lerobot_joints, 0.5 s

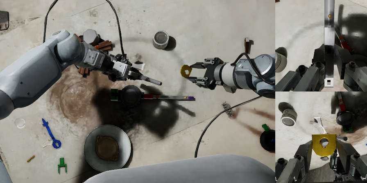R joints 46 44 -142 115 -103 -14 -9, 354 -181 240, 32 50 -80, -85 53 -1, 39. L joints 15 -61 56 -61 -13 -25 50, 389 -28 136, -23 -73 -65, -86 47 -22, 15. Camera 117 19 1204, 20 -3 -98, -14 -99 0
{"right_j1.pos": 46.0, "right_j2.pos": 43.6, "right_j3.pos": -142.2, "right_j4.pos": 115.0, "right_j5.pos": -103.2, "right_j6.pos": -13.8, "right_j7.pos": -9.0, "right_grip.pos": 38, "left_j1.pos": 15.3, "left_j2.pos": -60.9, "left_j3.pos": 56.1, "left_j4.pos": -61.4, "left_j5.pos": -12.9, "left_j6.pos": -24.7, "left_j7.pos": 49.8, "left_grip.pos": 15}

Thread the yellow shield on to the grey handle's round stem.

{"right_j1.pos": 49.2, "right_j2.pos": 52.4, "right_j3.pos": -141.0, "right_j4.pos": 112.7, "right_j5.pos": -111.2, "right_j6.pos": -11.8, "right_j7.pos": -4.1, "right_grip.pos": 0, "left_j1.pos": 21.3, "left_j2.pos": -63.1, "left_j3.pos": 50.8, "left_j4.pos": -54.0, "left_j5.pos": -26.8, "left_j6.pos": -29.5, "left_j7.pos": 50.3, "left_grip.pos": 0}
